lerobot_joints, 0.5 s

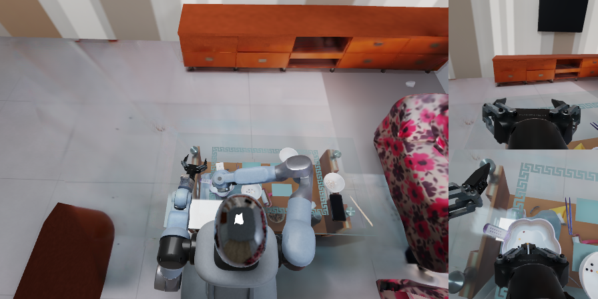R joints 20 77 -77 101 146 -3 72, 411 70 47, 29 5 -96, 17 -99 0, 5. L joints 74 -80 -31 -116 -9 25 6, 537 205 147, 95 -16 -28, -16 -99 0, 103. Camera -97 42 1384, 48 1 -88, 3 -100 1
{"right_j1.pos": 20.1, "right_j2.pos": 76.7, "right_j3.pos": -76.9, "right_j4.pos": 101.0, "right_j5.pos": 145.8, "right_j6.pos": -2.7, "right_j7.pos": 72.1, "right_grip.pos": 5, "left_j1.pos": 74.1, "left_j2.pos": -79.6, "left_j3.pos": -31.2, "left_j4.pos": -115.6, "left_j5.pos": -9.1, "left_j6.pos": 25.4, "left_j7.pos": 6.0, "left_grip.pos": 100}

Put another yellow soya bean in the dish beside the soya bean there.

{"right_j1.pos": 17.6, "right_j2.pos": 77.8, "right_j3.pos": -78.9, "right_j4.pos": 96.9, "right_j5.pos": 143.1, "right_j6.pos": -3.2, "right_j7.pos": 69.0, "right_grip.pos": 1, "left_j1.pos": 74.1, "left_j2.pos": -79.6, "left_j3.pos": -31.2, "left_j4.pos": -115.6, "left_j5.pos": -9.1, "left_j6.pos": 25.4, "left_j7.pos": 6.0, "left_grip.pos": 100}
